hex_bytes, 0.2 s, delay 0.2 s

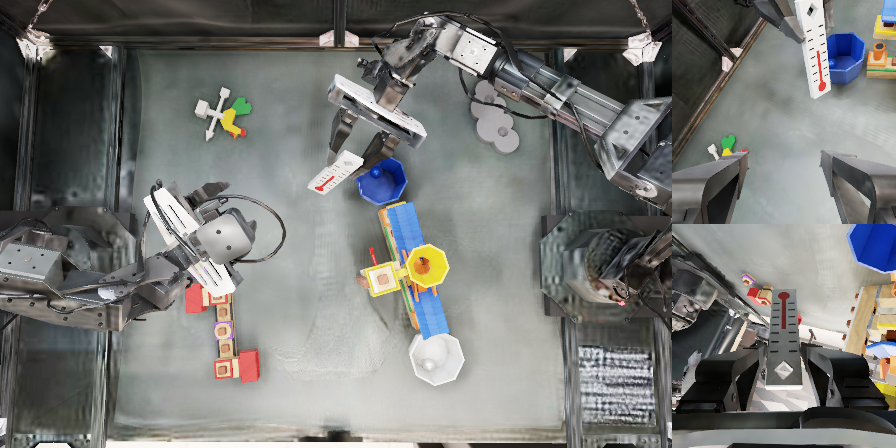R 15 666 152, -52 56 -65, 86 36 -37, 32. L -134 629 86, 43 71 56, 50 32 -80, 55. Camera 864, 1 100 10, 100 -1 0

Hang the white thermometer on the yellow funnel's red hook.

74489A8C75DB89F73BB2D72887B6C962D8088E315F
